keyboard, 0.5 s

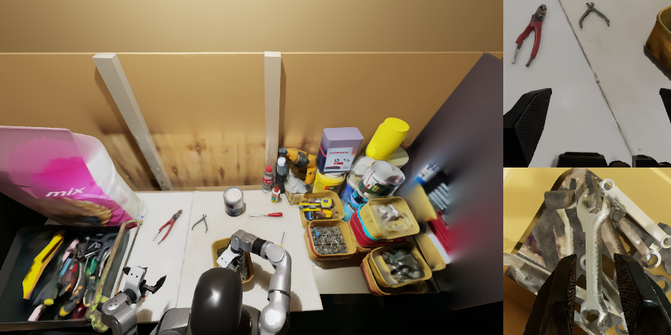R -70 989 291, -24 93 -28, -76 0 65, 26. L -345 864 221, 30 59 75, 94 -4 -34, 82. Camera 1051, 2 75 66, 100 -2 0

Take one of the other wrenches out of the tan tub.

R> a4 f14 s5
